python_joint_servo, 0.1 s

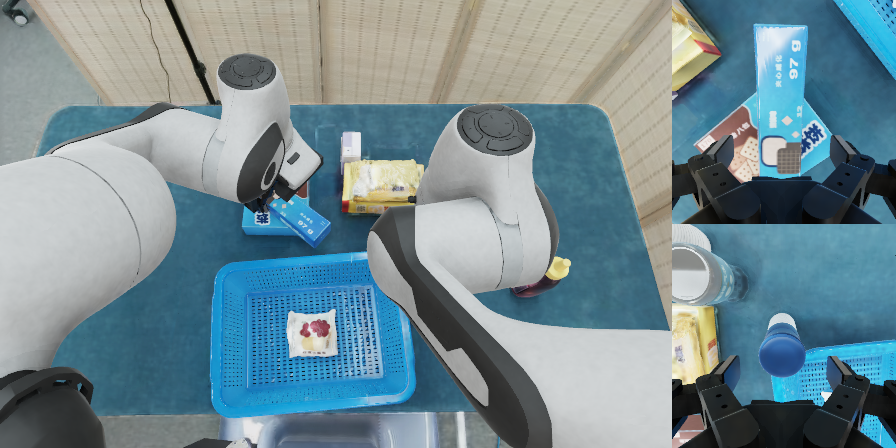R joints 12 -4 3 -137 0 132 56, 469 -129 209, -1 -1 -100, -100 -7 1, 75. L joints -6 18 -5 -119 2 137 66, 572 139 138, -1 0 -100, -83 56 1, 85. Camera 239 3 854, 36 3 -93, 9 -100 1
right.servo_j([0.205, -0.068, 0.050, -2.387, -0.001, 2.311, 0.972])
right.gripper.move(0.075)
left.servo_j([-0.106, 0.314, -0.091, -2.083, 0.040, 2.387, 1.157])
left.gripper.move(0.085)

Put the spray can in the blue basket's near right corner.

right.servo_j([0.205, -0.011, 0.049, -2.415, 0.007, 2.403, 0.965])
right.gripper.move(0.076)
